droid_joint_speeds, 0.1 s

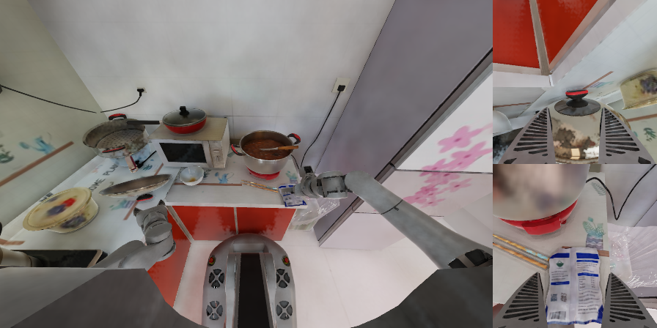R joints -71 -49 -16 -119 85 -53 -49, 374 -244 64, 56 4 -83, 8 -100 1, 117. L joints 98 58 23 -120 124 3 -77, 262 490 85, 63 64 -44, -59 76 27, 91. Base. Camera -102 24 684, 75 -1 -67, 0 -100 1

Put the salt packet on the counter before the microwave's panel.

[-0.04, 0.01, -0.12, 0.14, -0.27, 0.15, 0.22, 0.01, 0.00, 0.00, 0.00, 0.00, 0.00, 0.00, 0.00, 0.24, 0.000, 0.000, 0.00]
